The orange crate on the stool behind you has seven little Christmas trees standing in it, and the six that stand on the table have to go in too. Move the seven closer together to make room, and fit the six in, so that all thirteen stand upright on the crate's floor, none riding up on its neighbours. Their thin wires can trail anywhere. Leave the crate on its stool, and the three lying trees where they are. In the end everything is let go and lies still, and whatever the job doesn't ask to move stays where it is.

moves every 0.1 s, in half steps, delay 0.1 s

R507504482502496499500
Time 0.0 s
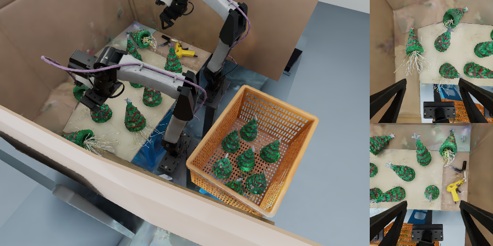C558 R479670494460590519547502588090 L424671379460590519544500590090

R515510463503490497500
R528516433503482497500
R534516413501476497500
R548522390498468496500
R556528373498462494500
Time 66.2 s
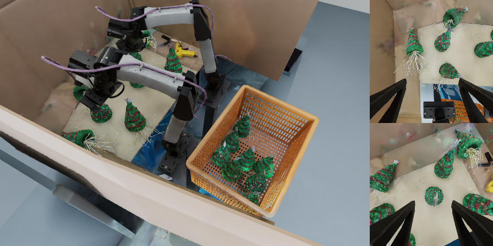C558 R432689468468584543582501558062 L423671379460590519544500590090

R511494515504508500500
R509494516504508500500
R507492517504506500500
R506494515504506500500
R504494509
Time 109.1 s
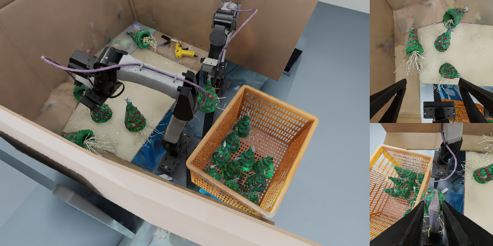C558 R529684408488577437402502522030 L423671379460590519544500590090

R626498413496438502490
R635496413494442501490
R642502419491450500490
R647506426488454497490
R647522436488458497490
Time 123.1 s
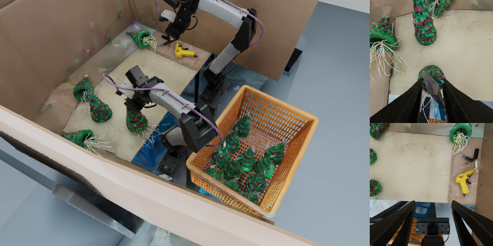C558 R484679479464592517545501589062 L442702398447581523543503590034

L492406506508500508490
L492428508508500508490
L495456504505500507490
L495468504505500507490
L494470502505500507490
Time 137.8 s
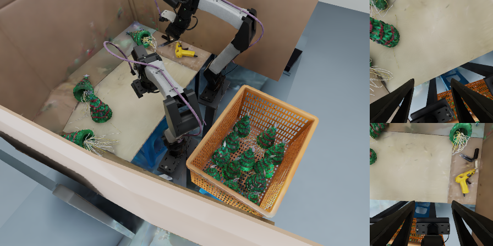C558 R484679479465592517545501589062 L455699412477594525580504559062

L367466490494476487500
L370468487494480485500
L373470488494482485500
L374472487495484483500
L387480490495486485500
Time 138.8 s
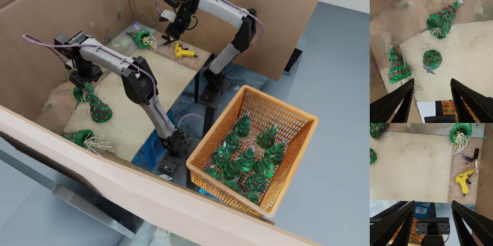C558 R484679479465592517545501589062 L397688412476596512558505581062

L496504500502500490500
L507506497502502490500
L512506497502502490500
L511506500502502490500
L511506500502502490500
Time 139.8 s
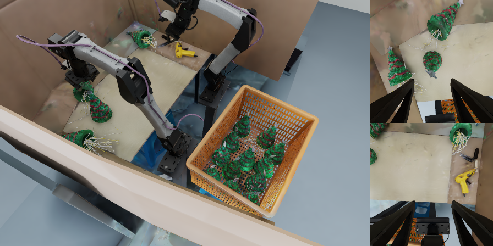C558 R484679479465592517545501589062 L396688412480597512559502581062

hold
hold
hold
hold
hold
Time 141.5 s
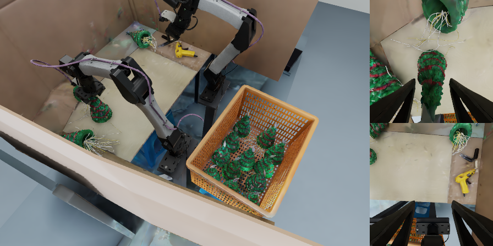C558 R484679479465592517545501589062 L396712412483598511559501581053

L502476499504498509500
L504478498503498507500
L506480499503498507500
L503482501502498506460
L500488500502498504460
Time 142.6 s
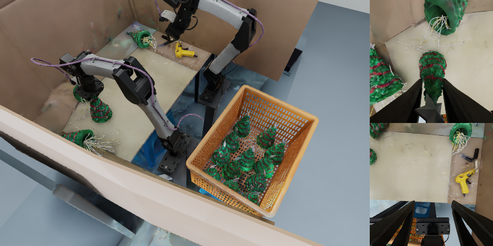C558 R484679479465592517545501589062 L397709411481597511558502581034

L518412490496500491490
L509400496498500496490
L507412497
L504446498498500494490
L497474503498502494490
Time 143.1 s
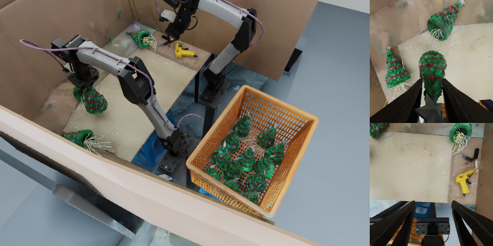C558 R484679479465592517545501589062 L396688412476596514558502582034

L500504500497502493490
L498512501497502493490
L499514503497502493490
L495512504
L493510505
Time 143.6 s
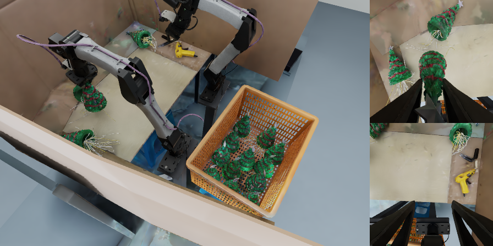C558 R484679479465592517545501589062 L397687411478597513558502582034

L493510505
L497508503
L501506502
hold
hold
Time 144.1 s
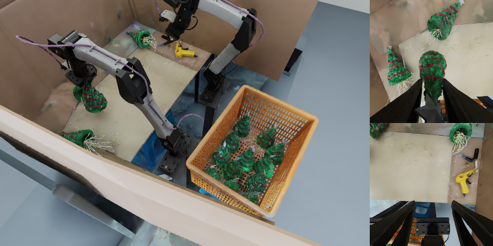C558 R484679479465592517545501589062 L396688412480597512558502582034

hold
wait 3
L512500502501502502490
L525498502502504504490
L556498500502510504490
L584484498503514507490
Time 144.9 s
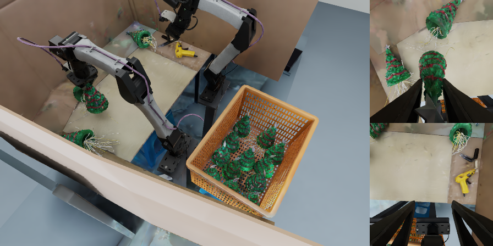C558 R484679479465592517545501589062 L399692412484598511560501580034

L618466497507520510490
L637462495507522512490
L653470491506526508490
L662482487504528505490
L662490482503530503490
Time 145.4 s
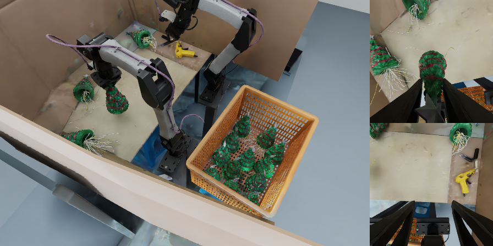C558 R484679479465592517545501589062 L428688410484598515572501569034

L664496477501530502490
L665496472501532502490
L666500465500532500490
L662502456497536499490
L657506450496538500490
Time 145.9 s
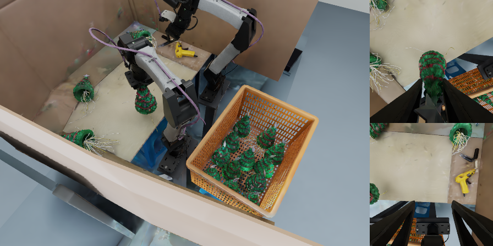C558 R484679479465592517545501589062 L462686407489597522590501544034

L650508448496542500490
L644510444496546502490
L630510448499548503490
L620510450500550504490
L607510449502548504490
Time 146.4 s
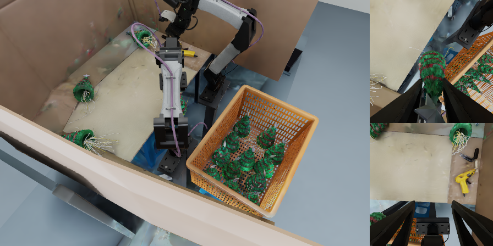C558 R484679479465592517545501589062 L495685399501596527600500499034

L598512449502546504490
L593510447503544503490
L591510448505542502490
L608508453505542502490
L627510460504542500490
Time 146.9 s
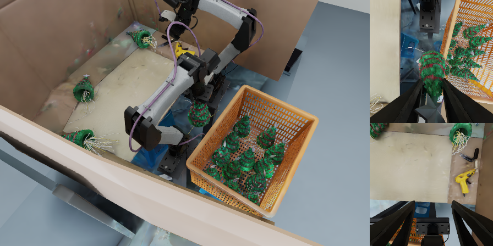C558 R484679479465592517545501589062 L518685387514596524588499453034

L648506484506540499490
L665500505507536495490
L673498521509530492490
L673500528510530487490
L663522530510530487490
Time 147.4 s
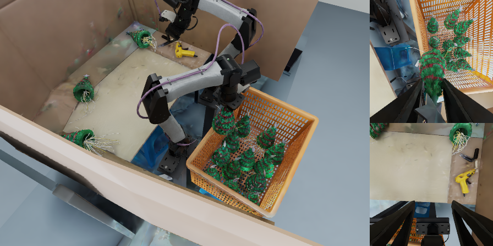C558 R484679479465592517545501589062 L549689385515597517571501429034

L656544533510528487490
L641574535508528488490
L637590534508528488490
L625598533508528488490
L616600532508526488490
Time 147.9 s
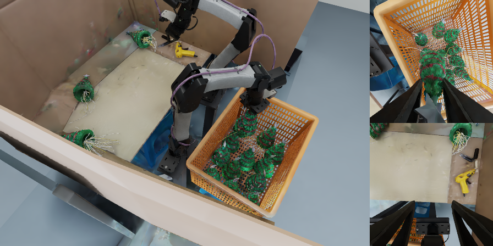C558 R484679479465592517545501589062 L575706390518597514557501418034

L600596529508526488490
L586594528506524489490
L573596527506524489490
L562604528506526489490
L549618527507526491490
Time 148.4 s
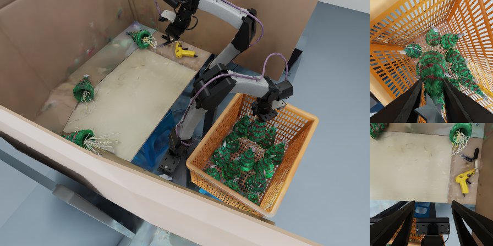C558 R484679479465592517545501589062 L590728394521597512543501410034

L536630528506524493490
L521630524505518496490
L514624518504514494490
L507602512504508494490
L504586509504504494490
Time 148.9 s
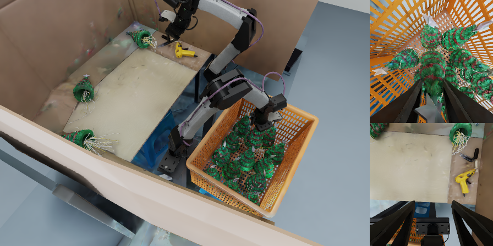C558 R484679479465592517545501589062 L592754397521597509533502406034

L504568509
L500558509503500497490
L496550506
L492548506
L493534505
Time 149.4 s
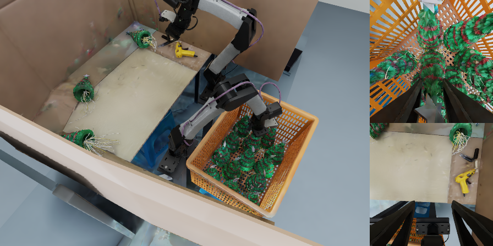C558 R484679479465592517545501589062 L593766397522597509531502405034

L493526505
L493516505
L492510506
L491508504
L491508504
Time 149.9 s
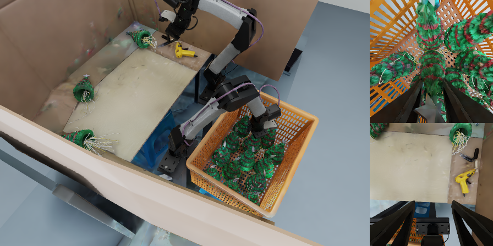C558 R484679479465592517545501589062 L593768398522597509531502405034

L489508505
L488508503
L490508502
L496504500
hold
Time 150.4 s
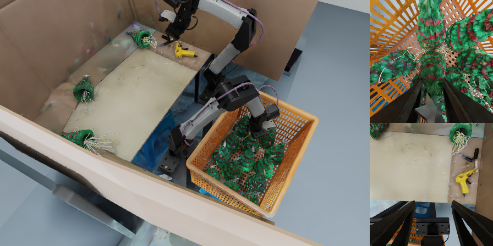C558 R484679479465592517545501589062 L592769398522597510532502405034

hold
hold
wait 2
L499502498498500501530
L499500498498498501530
L499500498498498501526
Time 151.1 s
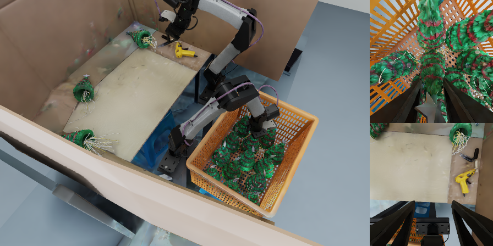C558 R484679479465592517545501589062 L592769398523597510532502405062

hold
hold
hold
L490484498498500505500
L484464494497500508500
L484438494497500508500
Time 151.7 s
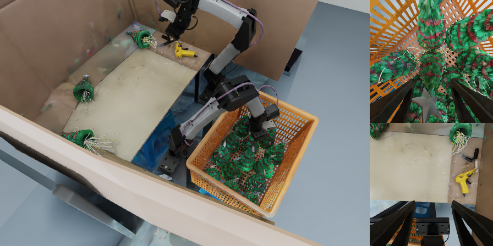C558 R484679479465592517545501589062 L591769398521597509532502405062

L492408497
L502376499499500498500
L504360498501498497500
L497346493
L487338484499498498500
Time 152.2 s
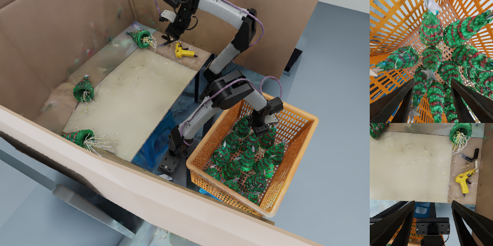C558 R484679479465592517545501589062 L590751397519598508533502405062

L473342473502498495500
L465350465503498492500
L447360449504498489500
L430370439503498492500
L420386436502498495509
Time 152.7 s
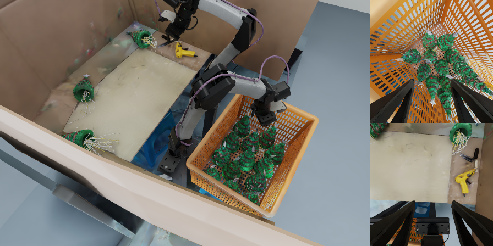C558 R484679479465592517545501589062 L587724392527596511533501406062

L424392441504498494509
L433412451504498494514
L441426458505498496510
L454444470503498497514
L466456478503500497509
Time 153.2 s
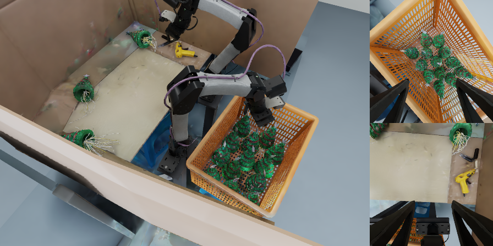C558 R484679479465592517545501589062 L577704382535593512533500405083

L477472486503500497505
L484482494
L488488497
L490492498
L490492498
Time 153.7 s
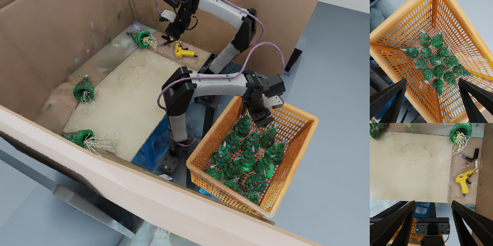C558 R484679479465592517545501589062 L575700380536593513532500405089

L490492498
L490492498
L495494498
hold
hold
hold
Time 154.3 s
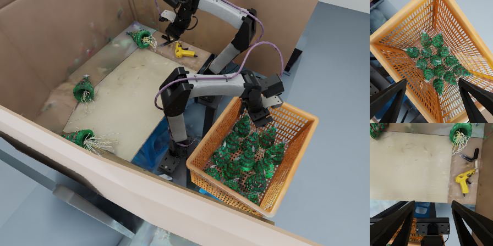C558 R484679479465592517545501589062 L573699380537592514533501405089

hold
hold
hold
hold
hold
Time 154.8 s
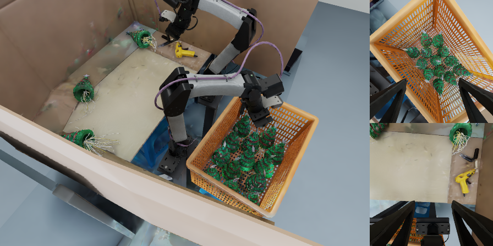C558 R484679479465592517545501589062 L573699380537592514533501405089

hold
hold
hold
hold
hold
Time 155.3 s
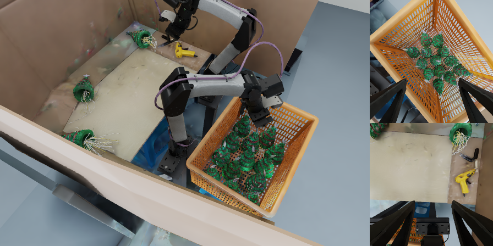C558 R484679479465592517545501589062 L573699380537592514533501405089

done
